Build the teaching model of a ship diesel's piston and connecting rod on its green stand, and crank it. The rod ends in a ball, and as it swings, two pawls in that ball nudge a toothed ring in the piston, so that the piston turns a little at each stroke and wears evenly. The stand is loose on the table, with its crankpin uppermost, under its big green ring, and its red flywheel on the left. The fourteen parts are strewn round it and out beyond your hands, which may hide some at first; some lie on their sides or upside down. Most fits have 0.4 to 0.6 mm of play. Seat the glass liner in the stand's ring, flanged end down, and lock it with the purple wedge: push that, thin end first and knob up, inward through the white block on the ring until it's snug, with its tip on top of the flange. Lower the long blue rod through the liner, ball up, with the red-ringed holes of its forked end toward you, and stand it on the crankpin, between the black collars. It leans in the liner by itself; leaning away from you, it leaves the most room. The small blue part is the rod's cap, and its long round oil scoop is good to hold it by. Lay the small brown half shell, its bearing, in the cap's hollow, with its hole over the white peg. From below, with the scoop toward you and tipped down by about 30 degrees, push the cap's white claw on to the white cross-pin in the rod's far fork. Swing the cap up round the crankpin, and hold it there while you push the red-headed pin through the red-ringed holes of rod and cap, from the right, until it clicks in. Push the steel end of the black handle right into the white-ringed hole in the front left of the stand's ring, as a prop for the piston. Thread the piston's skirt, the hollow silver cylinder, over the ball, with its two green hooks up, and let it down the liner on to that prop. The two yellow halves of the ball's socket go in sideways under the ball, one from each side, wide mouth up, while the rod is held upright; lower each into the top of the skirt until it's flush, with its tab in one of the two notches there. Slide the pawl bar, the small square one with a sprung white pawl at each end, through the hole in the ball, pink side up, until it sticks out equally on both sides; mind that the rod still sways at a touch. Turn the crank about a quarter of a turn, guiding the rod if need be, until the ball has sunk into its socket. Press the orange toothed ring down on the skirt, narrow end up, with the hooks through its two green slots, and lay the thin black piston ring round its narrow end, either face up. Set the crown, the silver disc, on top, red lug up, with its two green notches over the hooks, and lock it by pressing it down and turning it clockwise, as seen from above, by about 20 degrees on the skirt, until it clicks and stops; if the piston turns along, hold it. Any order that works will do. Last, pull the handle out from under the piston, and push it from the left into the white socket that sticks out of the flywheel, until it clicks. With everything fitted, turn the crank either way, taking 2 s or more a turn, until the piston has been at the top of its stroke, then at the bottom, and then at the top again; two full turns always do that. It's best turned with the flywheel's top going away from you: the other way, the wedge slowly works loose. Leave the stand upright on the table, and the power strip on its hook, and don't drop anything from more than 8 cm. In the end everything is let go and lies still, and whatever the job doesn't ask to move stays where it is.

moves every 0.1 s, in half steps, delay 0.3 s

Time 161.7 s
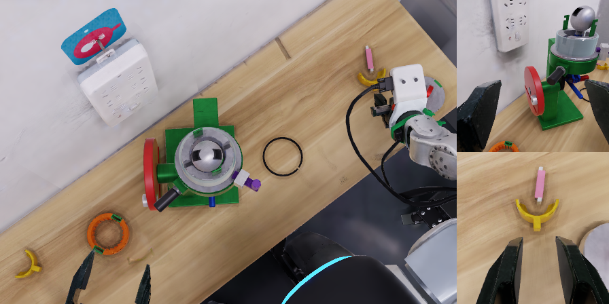C578 R568750329486569571598502517024e598685273 L463702257527503596596500473070e469673179

R525504495497506493500e463566441
R527508492496506495500e451566444
R529504496497508493500e441562452
R525506495496508495500e443552463
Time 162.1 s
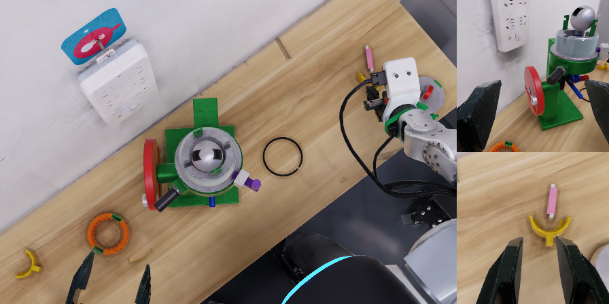C578 R565748331483567572598503521024e595694265 L463702257527503596596500473070e469673179

R523510491495508497500
R518512488494506498500
R505510489494504501500
R500510490
